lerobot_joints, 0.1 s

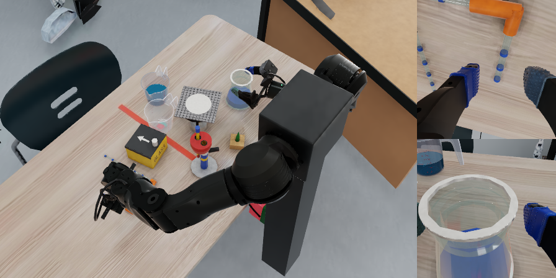R joints 10 34 -29 40 33 19 44, 342 -295 90, 97 19 -17, 19 -98 0, 89. L joints -58 -43 82 49 82 -15 -43, 361 243 61, 27 -6 -96, -23 96 -13, 41. Camera -186 544 1206, 35 -44 -83, -78 -63 1
{"right_j1.pos": 10.3, "right_j2.pos": 33.5, "right_j3.pos": -29.4, "right_j4.pos": 39.6, "right_j5.pos": 33.0, "right_j6.pos": 19.4, "right_j7.pos": 44.2, "right_grip.pos": 97, "left_j1.pos": -57.7, "left_j2.pos": -42.8, "left_j3.pos": 81.9, "left_j4.pos": 49.0, "left_j5.pos": 82.0, "left_j6.pos": -14.6, "left_j7.pos": -43.1, "left_grip.pos": 45}

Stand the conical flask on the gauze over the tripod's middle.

{"right_j1.pos": 10.6, "right_j2.pos": 33.2, "right_j3.pos": -29.8, "right_j4.pos": 38.9, "right_j5.pos": 32.6, "right_j6.pos": 19.8, "right_j7.pos": 44.4, "right_grip.pos": 98, "left_j1.pos": -57.7, "left_j2.pos": -42.8, "left_j3.pos": 81.9, "left_j4.pos": 49.0, "left_j5.pos": 82.0, "left_j6.pos": -14.6, "left_j7.pos": -43.1, "left_grip.pos": 45}
